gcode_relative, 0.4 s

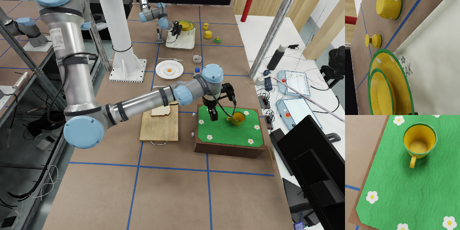R 572 -584 259, 16 12 -98, 24 -97 -8, 87. L 383 488 86, 40 71 -58, -29 -50 -82, 4. Camera 400 -1124 1003, -2 57 -82, 100 5 0

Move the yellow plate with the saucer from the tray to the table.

T2 G91 G1 X5.4 Y-5.3 Z1.9 A0.3 B0.0 C-1.4 S0.4
